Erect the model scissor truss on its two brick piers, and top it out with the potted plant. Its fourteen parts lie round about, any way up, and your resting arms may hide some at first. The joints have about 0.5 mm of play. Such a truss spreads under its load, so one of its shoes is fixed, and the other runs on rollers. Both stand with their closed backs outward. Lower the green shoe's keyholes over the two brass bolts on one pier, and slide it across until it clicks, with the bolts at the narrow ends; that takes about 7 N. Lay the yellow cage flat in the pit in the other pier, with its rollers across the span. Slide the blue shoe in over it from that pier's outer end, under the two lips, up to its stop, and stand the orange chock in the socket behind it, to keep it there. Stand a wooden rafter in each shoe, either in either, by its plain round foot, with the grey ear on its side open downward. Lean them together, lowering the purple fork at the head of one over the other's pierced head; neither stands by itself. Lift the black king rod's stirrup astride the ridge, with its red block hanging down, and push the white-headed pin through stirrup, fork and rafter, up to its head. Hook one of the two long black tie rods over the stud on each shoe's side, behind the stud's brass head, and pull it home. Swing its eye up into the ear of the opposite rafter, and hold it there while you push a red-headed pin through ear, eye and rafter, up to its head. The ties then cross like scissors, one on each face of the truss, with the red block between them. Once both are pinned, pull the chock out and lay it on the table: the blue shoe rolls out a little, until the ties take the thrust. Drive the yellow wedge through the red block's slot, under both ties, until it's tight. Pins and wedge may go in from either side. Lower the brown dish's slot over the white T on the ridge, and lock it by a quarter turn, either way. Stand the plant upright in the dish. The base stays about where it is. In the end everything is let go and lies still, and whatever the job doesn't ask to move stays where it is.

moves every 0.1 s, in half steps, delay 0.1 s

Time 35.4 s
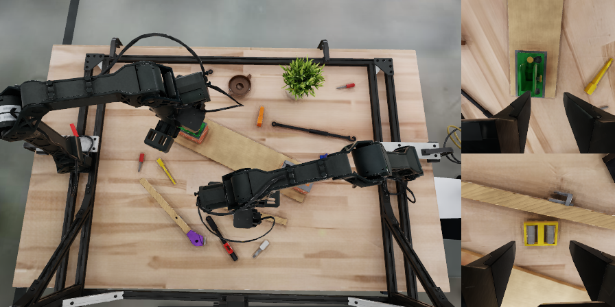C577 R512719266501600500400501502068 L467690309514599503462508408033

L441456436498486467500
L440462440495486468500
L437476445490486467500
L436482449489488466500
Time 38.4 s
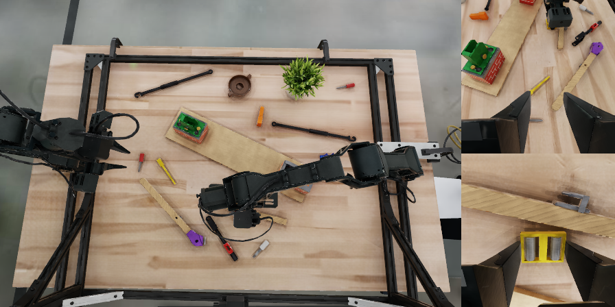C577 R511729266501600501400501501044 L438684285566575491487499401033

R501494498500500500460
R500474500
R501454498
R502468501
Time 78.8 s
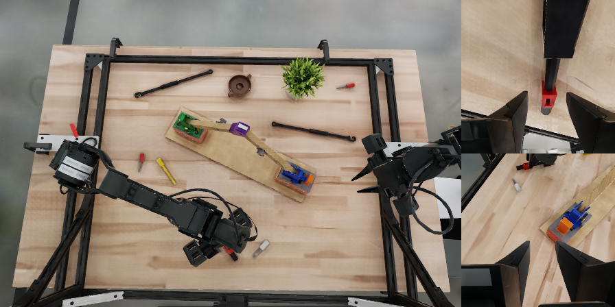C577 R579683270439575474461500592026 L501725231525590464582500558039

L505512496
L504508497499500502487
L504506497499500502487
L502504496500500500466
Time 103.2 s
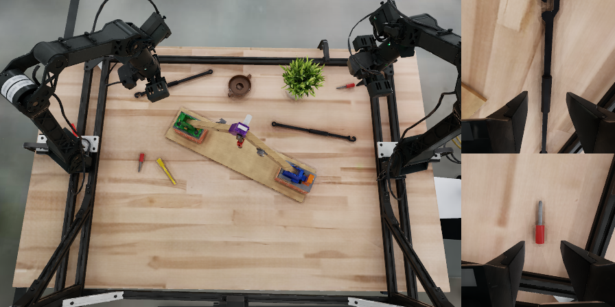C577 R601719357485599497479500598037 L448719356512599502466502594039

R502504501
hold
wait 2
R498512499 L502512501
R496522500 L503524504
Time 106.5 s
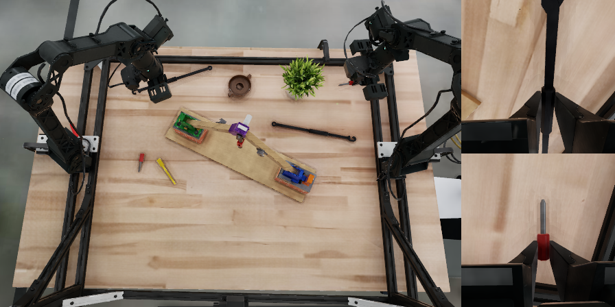C577 R600722357485599497480500598012 L449722357513599503466502594013

R465464472507484504490 L499492506527520501490
R448454458509476505490 L505480507539528499490
R427448437510466510490 L526450510553532495490
R414450424513458514490 L543428510558534493490
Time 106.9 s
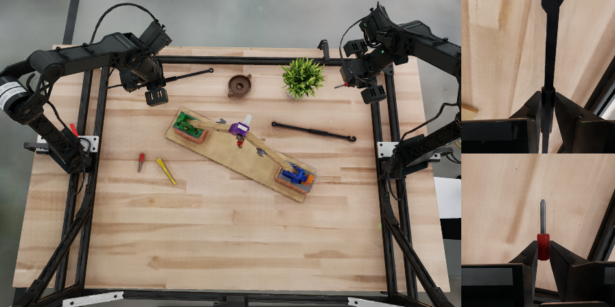C577 R590713350482598500465494593012 L450718358516596524483478596013

R407454415514454517490 L559402500561532488490
R406458414511454517490 L565388490560530485490
R403458420513454518490 L566380475557526483490
R401456423512454520490 L565378465552522480490
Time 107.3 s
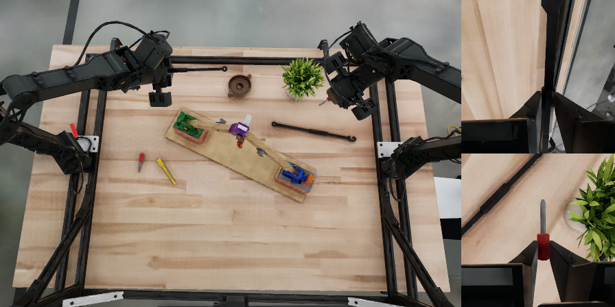C577 R571705334470595501438480576012 L464697357534576556499441581013

R397448435514458521490 L557380454548518478490
R393442446516462520490 L553382445544516478490
R393440451516468520490 L545384431538514475490
R394440451515470519490 L540386422534512475490
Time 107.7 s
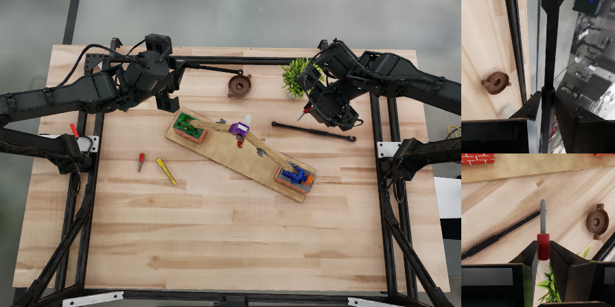C577 R550694322457590500424463554012 L475673346551550570497420559013

R409450450510476515490 L534398409532508474490
R421458448508480514490 L528406399530508473490
R443472451506484510490 L524432385525504475490
R456480455502486508490 L522458376520502479490
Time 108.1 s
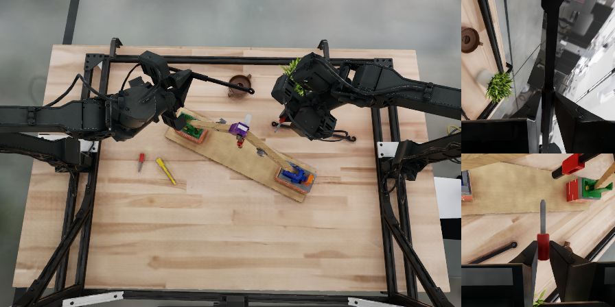C577 R533686312448585499421453539012 L482655326563523574485410541013

R473488470500492504490 L522506373520498488490
R485494481501496503490 L519546381518496496490
R493496492 L519588403517492502490
L518610425517490507490
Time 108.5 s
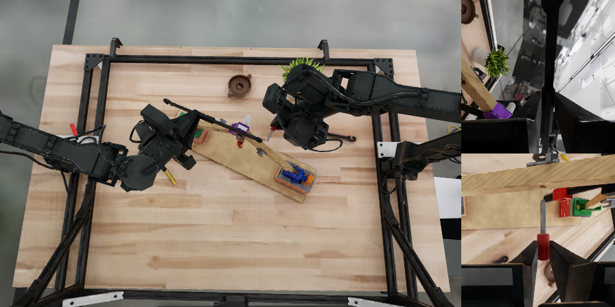C577 R530685308446584497421451536012 L486661302562510578479407529013

L516630463514490508490
L515634485512492507490
L508620518507492504490
L506602535504494500490
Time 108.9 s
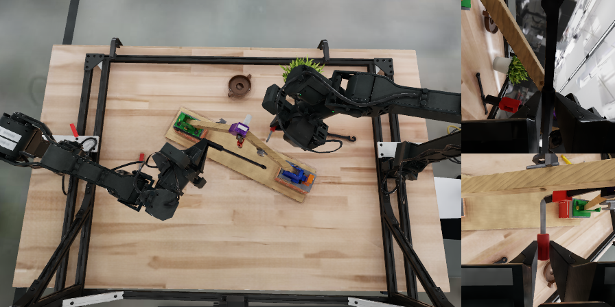C577 R530685308446584497421451536012 L489686298557505582482403519013

L505572541
L502550538504498497490
L502530526
L499516518
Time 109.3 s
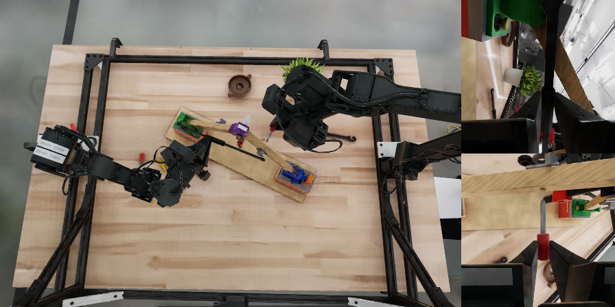C577 R530685308446584497421451536012 L489697306556503583479404517013

L500506509
hold
hold
hold
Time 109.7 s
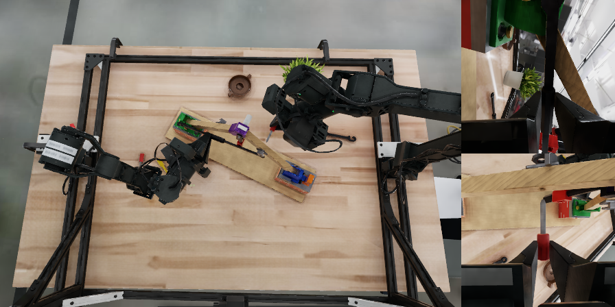C577 R530685308446584497421451536012 L489698307555503583480404517013

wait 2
R499500497 L500502500499500497490
R498504495 L498504504498502495490
R498502492 L500508500498502492490
R498502492 L503512499498500492490
R498502495 L503510499497500494490
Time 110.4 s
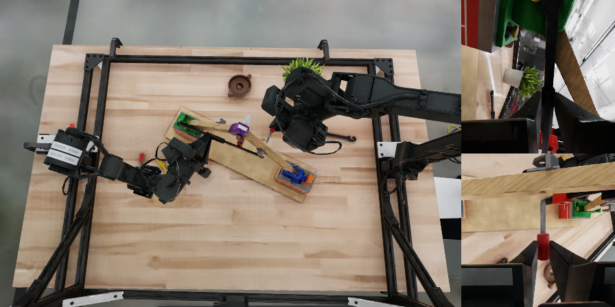C577 R529685307446584497421451536012 L489700307556502583475405519013

R500502496 L503508499497500494490
R498502492 L503508499
R498502495 L503506499497500496490
R497500496
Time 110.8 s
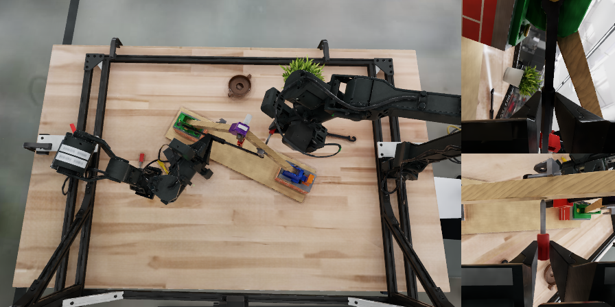C577 R529685305446584497421451536012 L490701307556502583473406520013

R497500496 L501500498
R498500492 L503498499
R496498491 L505498498
R496500491 L506498497
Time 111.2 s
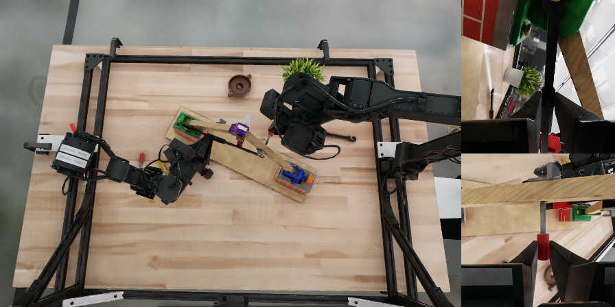C577 R528685305446584497421451536012 L490701307556502583472406520013

R497500494 L504498497
R498500492 L505498496
R496500491 L506498497
R498502492 L506496497
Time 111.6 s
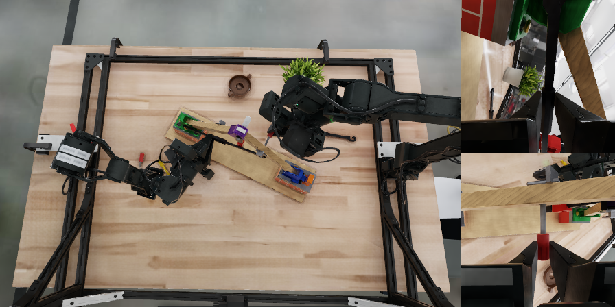C577 R528685304446584498421450536012 L491701306555502583473406520013

R498502495 L503498499
L497500501502500501490
hold
hold
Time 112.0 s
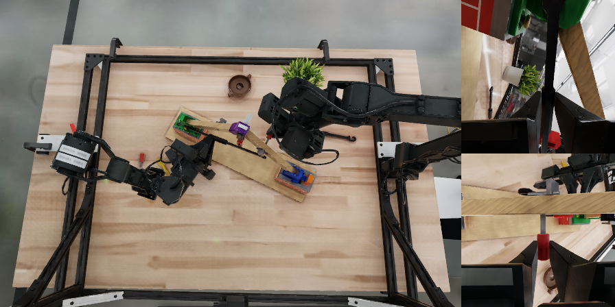C577 R527685303446584497421451536012 L491700306556501583472406520013

hold
hold
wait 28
L500500500498500499490
L499498502496500495490
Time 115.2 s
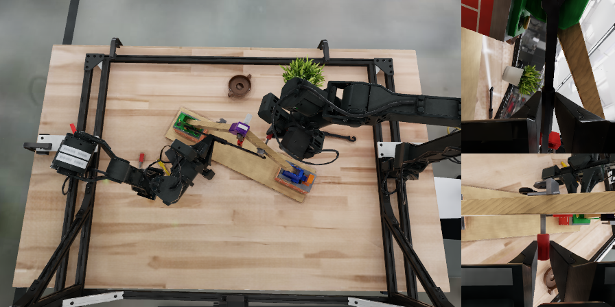C577 R527685303446584497421450536012 L491701306556501583473406520013

L499494502494500490490
L496490503493500487490
L496490503495500488490
L496494503496500491490
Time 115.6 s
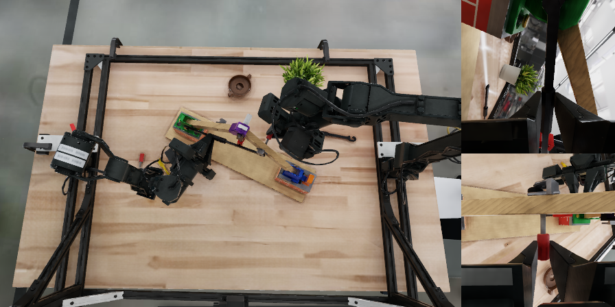C577 R527685303446584497421450536012 L490699307556501583466409524013

hold
L500500500500500500490
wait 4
R499500497
hold
R497498496
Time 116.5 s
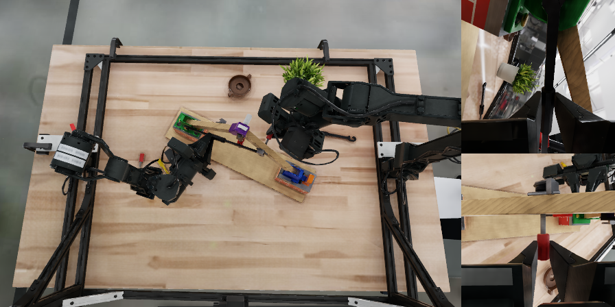C577 R527685303446584497421450536012 L490699307556500583465410524013

R497498496
R497500494
R495500493
R495500493
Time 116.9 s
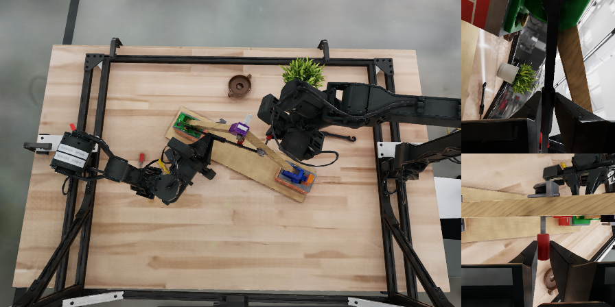C577 R527685302446584497421450536012 L490699307556500583465410524013

R496500491
R496500491
R494500490
R494500490501500498490
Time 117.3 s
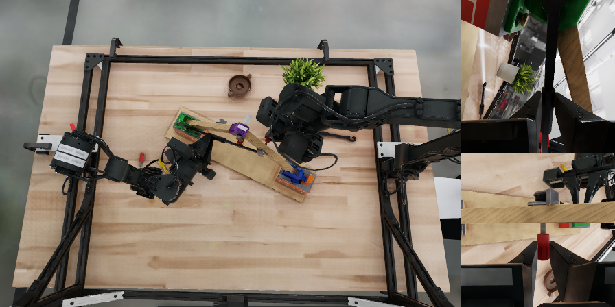C577 R526685300446584498421450536012 L490699307556500583465410524013

R496498491
R496498491
R496500491
R496500491501500498490
